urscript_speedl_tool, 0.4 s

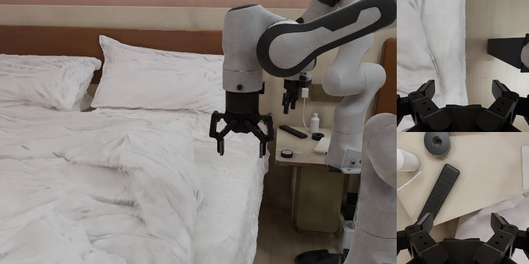R 436 597 1928, -1 100 0, -53 0 -85, 85. L 101 386 908, 2 100 -2, 98 -2 -22, 85. Camera 734, 0 34 94, 100 0 0

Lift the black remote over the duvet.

speedl(in_tool([0.061, -0.088, 0.129, 0.00, 0.03, 0.98]), a=5) # right
rq_move(0) # right
speedl(in_tool([0.000, 0.000, 0.000, 0.00, 0.00, 0.00]), a=5) # left
rq_move(0) # left
